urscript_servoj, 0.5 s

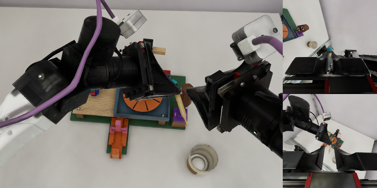R joints 61 72 115 -63 26 11, 205 -93 459, 79 52 -33, 54 -84 -3, 36. L joints -43 89 98 -36 26 -56, 252 -61 355, 29 -86 -42, -20 -48 85, 11. Camera -12 22 863, 44 -4 -90, -1 -100 4
servoj([1.0627, 1.2641, 2.0035, -1.1059, 0.4541, 0.1863]) # right
rq_move(153) # right
servoj([-0.7473, 1.5615, 1.7083, -0.6337, 0.4488, -0.9813]) # left
rq_move(223) # left

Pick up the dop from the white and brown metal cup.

servoj([1.0627, 1.2641, 2.0035, -1.1059, 0.4558, 0.1863]) # right
rq_move(158) # right
servoj([-0.7018, 1.5378, 1.8003, -0.5095, 0.5331, -1.0379]) # left
rq_move(255) # left
